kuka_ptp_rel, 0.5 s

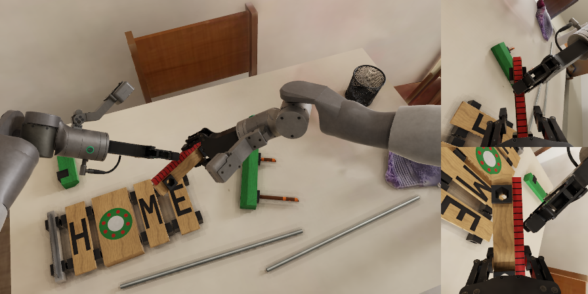R joints 86 45 -108 -85 15 -17 23, 512 -51 144, 28 74 -61, 62 35 71, 41. L joints -86 23 108 -48 -97 46 -58, 515 0 166, -13 -84 -53, -61 -35 71, 40. Camera 121 20 811, 50 -18 -85, -33 -94 0

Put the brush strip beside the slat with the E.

R: GRIP(0.0)
L: PTP_REL {A1 1.38, A2 -0.55, A3 -0.54, A4 -1.19, A5 -1.00, A6 -1.10, A7 2.46}
L: GRIP(40.5)
